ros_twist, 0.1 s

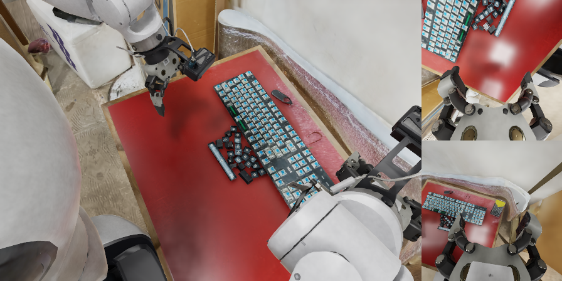R 485 -229 287, 82 12 -56, 15 -99 2, 121. L 349 195 127, 19 -38 -91, -90 -43 -1, 120. Camera 166 -239 713, 27 43 -86, 85 -53 0

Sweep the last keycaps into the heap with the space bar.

right_twist: {linear: {x: 0.000, y: 0.000, z: 0.000}, angular: {x: 0.00, y: 0.00, z: 0.00}}
right_gripper: {position: 0.121}
left_twist: {linear: {x: -0.001, y: 0.033, z: 0.003}, angular: {x: -0.01, y: 0.00, z: 0.04}}
left_gripper: {position: 0.121}
